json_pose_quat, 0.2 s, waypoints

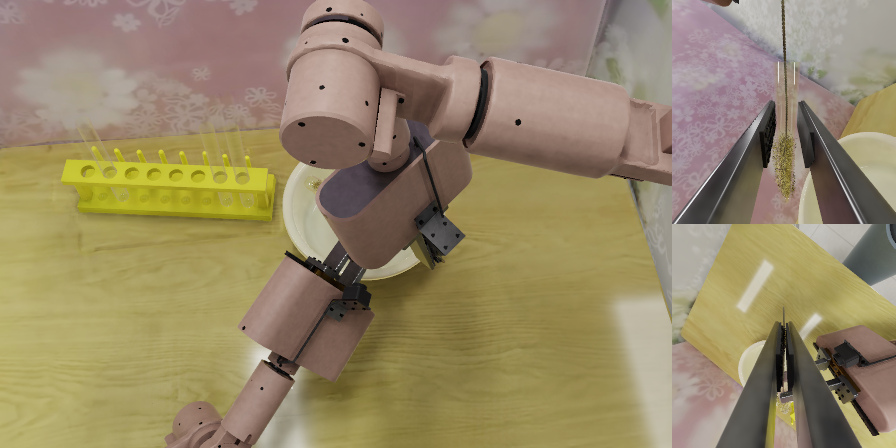R 371 -75 274, -9 -28 -95, -61 77 -17, 2. L 437 -26 224, 73 -60 31, -17 -61 -78, 20. Camera 66 49 951, 46 -4 -89, -8 -100 0
{"right": {"position": [0.371, -0.075, 0.274], "rotation": [0.090, 0.316, -0.937, 0.120], "gripper": 0.002}, "left": {"position": [0.437, -0.026, 0.224], "rotation": [0.108, -0.398, 0.430, -0.803], "gripper": 0.020}}

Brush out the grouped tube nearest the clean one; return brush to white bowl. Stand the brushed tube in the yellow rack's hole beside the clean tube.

{"right": {"position": [0.345, -0.094, 0.295], "rotation": [0.092, 0.315, -0.937, 0.118], "gripper": 0.000}, "left": {"position": [0.437, -0.026, 0.226], "rotation": [0.109, -0.397, 0.427, -0.805], "gripper": 0.007}}
